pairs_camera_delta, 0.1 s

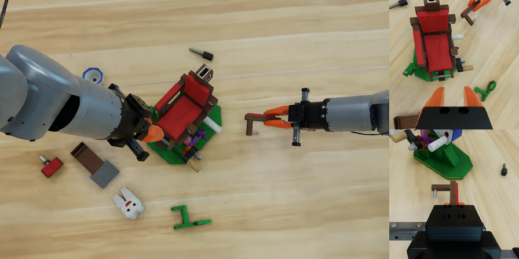R 161 -24 746, -75 3 66, 10 -98 15, 14. L -67 -1 550, 37 14 92, 64 68 -36, 23. Camera 756, 0 -30 -95

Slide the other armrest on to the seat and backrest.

R: position x=-2 y=+0 z=-6 rotation rx=+2.4 ry=-1.1 rz=-0.7 grip=-14 | L: position x=+1 y=+9 z=-12 rotation rx=+0.7 ry=+1.8 rz=+1.0 grip=+1
